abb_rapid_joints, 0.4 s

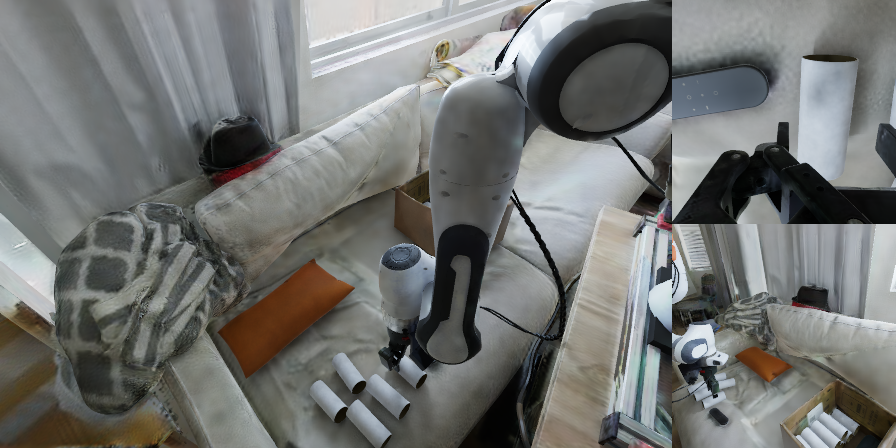R joints 20 69 4 -116 2 178 31, 384 204 281, -14 3 -99, 20 98 0, 65. Camera 275 543 1071, 47 -54 -70, -79 -61 -6
MoveAbsJ [20.3,68.9,3.9,-115.8,1.6,177.7,31.3], vmax, fine, tool0;
g_MoveTo 65.3;

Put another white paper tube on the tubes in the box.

MoveAbsJ [21.0,76.9,3.7,-108.5,1.8,178.5,31.6], vmax, fine, tool0;
g_MoveTo 61.5;
